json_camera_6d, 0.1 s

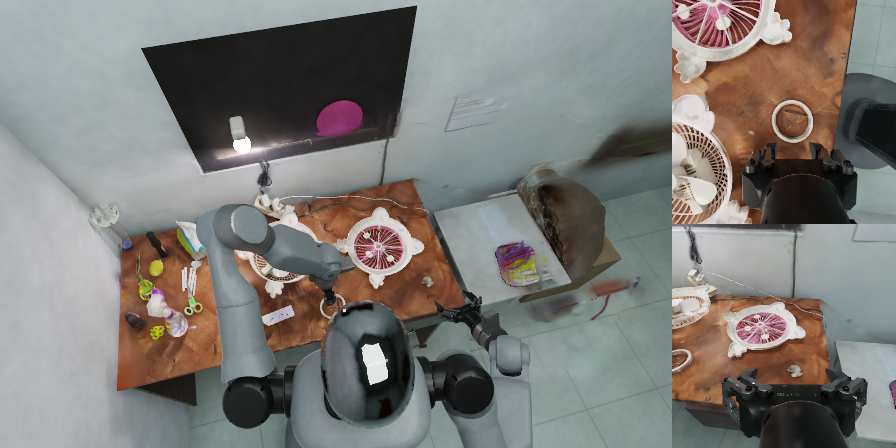R 372 236 1268, -27 -36 89, 94 -30 16, 102. L -31 256 1335, 1 51 86, 34 81 -48, 50. Camera 1399, -1 -51 -86
{"right": {"position": [0.372, 0.236, 1.268], "rotation": [-0.208, -0.882, -0.422, 0.941, -0.298, 0.159], "gripper": 0.102}, "left": {"position": [-0.031, 0.256, 1.335], "rotation": [0.939, -0.301, 0.169, 0.345, 0.806, -0.481], "gripper": 0.050}}

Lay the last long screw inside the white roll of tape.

{"done": true}
